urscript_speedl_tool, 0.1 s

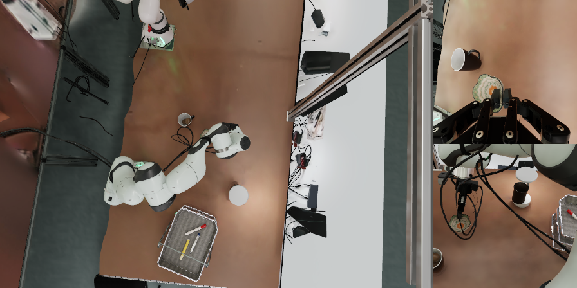R -9 1422 188, -41 87 26, 91 42 0, 6. Camera 1531, 0 100 10, 100 0 0

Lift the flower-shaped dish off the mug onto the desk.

speedl(in_tool([-0.056, 0.091, 0.044, -0.07, 0.18, 0.38]), a=5)
rq_move(255)
